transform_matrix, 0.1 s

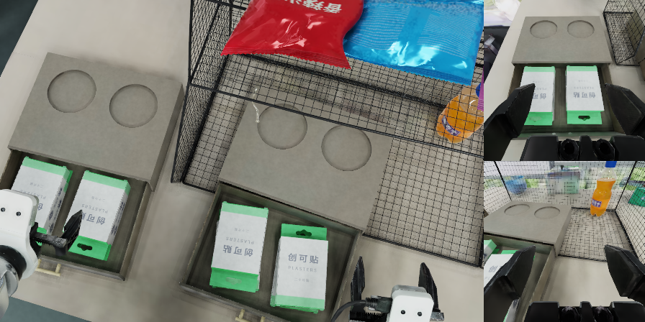R 272 -144 111, 95 15 -29, 15 -99 -2, 81. L 229 336 132, 81 1 -58, 1 -100 0, 81. Camera 73 16 934, 34 9 -94, 26 -97 0
right matrix: 0.287 0.154 0.946 0.272 0.021 -0.988 0.154 -0.144 0.958 -0.024 -0.287 0.111; gripper: 0.081
left matrix: 0.583 0.007 0.813 0.229 0.002 -1.000 0.008 0.336 0.813 -0.003 -0.583 0.132; gripper: 0.081

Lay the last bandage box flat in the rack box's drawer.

right matrix: 0.227 0.127 0.965 0.281 0.016 -0.992 0.127 -0.175 0.974 -0.014 -0.227 0.127; gripper: 0.082
left matrix: 0.583 0.007 0.813 0.229 0.001 -1.000 0.008 0.336 0.813 -0.003 -0.583 0.132; gripper: 0.082
